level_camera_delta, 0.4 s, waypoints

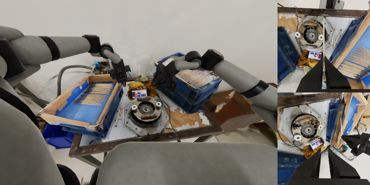R 79 317 375, -58 81 10, -80 -59 8, 20. L -79 354 409, 18 97 -14, -96 14 -25, 4. Base. Camera 607, 0 71 70, 100 0 0

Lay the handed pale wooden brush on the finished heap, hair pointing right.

R459513481499481505501 L543501508504517499496 B500500500
